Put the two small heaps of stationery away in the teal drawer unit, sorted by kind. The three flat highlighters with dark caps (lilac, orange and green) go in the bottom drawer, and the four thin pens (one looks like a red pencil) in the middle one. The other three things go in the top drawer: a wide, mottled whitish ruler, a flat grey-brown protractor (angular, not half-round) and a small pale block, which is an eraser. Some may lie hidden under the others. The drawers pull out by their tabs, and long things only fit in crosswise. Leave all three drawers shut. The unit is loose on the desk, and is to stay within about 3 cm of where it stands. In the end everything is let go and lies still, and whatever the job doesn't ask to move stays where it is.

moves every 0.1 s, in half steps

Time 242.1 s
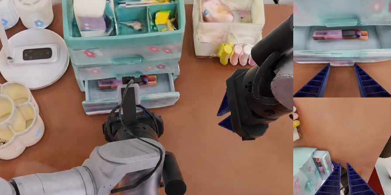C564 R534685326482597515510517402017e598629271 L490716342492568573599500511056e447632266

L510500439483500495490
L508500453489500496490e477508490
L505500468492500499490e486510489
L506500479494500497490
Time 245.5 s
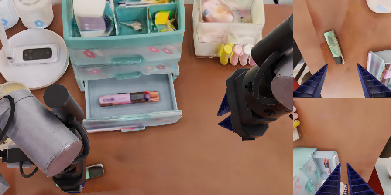C564 R534685326482597515510517402017e598629271 L465707309506599512493489599068e419636250

L467494480484454477500e479514466
L472494485487462480500
L481496491492476486500
L487500496495486493500
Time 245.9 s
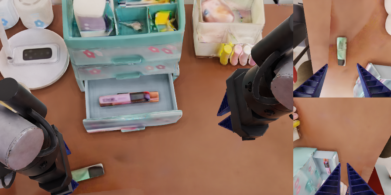C564 R534685326482597515510517402017e598629271 L460706306516599506470499595068e416638244

L496500499498494498500
hold
hold
hold
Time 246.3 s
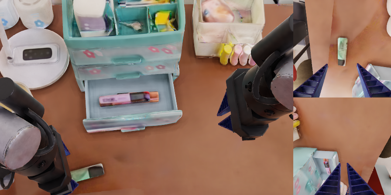C564 R534685326482597515510517402017e598629271 L460706306517598506468500595068e416638244

L498512500500500500473
L498524500500502500473
L499542496500504500486
L499550496500506500500
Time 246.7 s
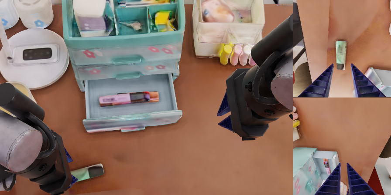C564 R534685326482597515510517402017e598629271 L460712307517598507470499595042e417640243

L499546494
L498536498498504502500
L498524498
L500514500
